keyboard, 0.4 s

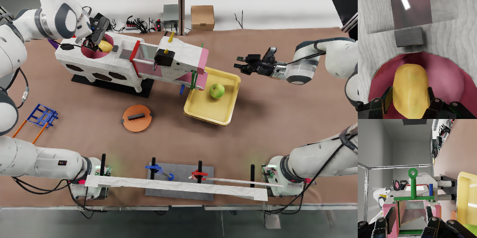R 286 766 595, -97 0 25, 0 100 -1, 47. L -409 718 677, 8 98 19, -35 21 -91, 53. Camera 1040, -2 94 35, 100 2 0

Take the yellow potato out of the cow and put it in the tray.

R> x1 L> d11 r65 s34 e1 x40
